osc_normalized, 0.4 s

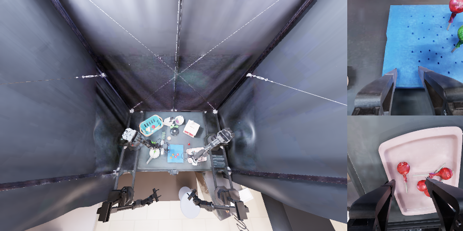R -184 -204 76, 1 -3 -100, 100 -6 2, 43. L -75 58 32, 2 -82 -58, -100 -3 0, 32. Camera -252 44 1246, 44 -3 -90, 0 -100 3

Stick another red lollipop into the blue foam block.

[-0.053, -0.004, -0.163, -0.131, -0.004, -0.013, -0.07, 0.000, 0.000, 0.000, 0.000, 0.000, 0.000, 0.00]
